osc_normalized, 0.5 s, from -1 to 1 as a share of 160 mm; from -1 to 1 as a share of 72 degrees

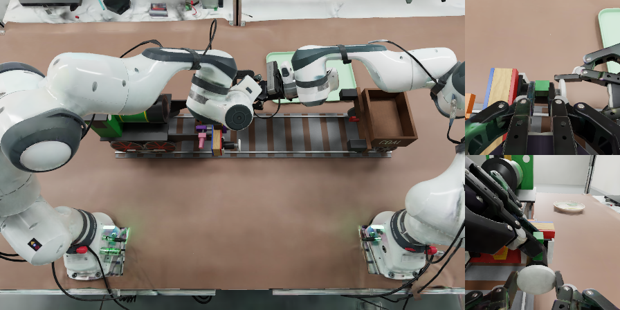R 491 3 135, 5 93 -37, 100 -2 8, 46. L 482 30 175, 70 6 -71, 4 -100 -4, 15. Camera -92 21 1039, 35 1 -94, 0 -100 -1

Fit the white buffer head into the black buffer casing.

[-0.002, -0.002, -0.002, 0.003, 0.002, -0.002, -0.59, 0.000, 0.000, 0.000, 0.000, 0.000, 0.000, 1.00]
